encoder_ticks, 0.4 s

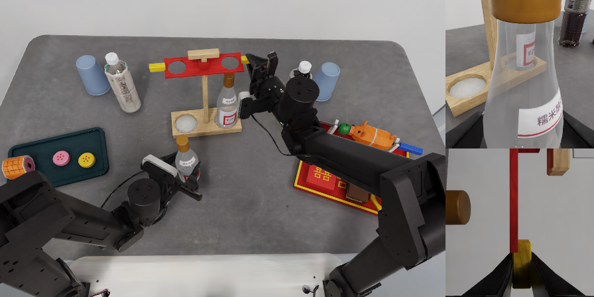R joints 22 98 55 46 -6 -90, 487 -95 258, 89 46 0, 0 0 100, 14. L joints -46 99 18 67 -16 -2, 303 54 88, 83 -48 -28, -50 -87 0, 58. Camera -2 -12 747, 46 -3 -89, -1 -100 3
2293,3167,2679,2567,1979,1019,14,1526,3179,2256,2805,1867,2021,58

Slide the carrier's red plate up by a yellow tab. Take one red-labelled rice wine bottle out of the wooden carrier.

2293,3167,2679,2567,1979,1019,0,1526,3176,2254,2795,1861,2017,17
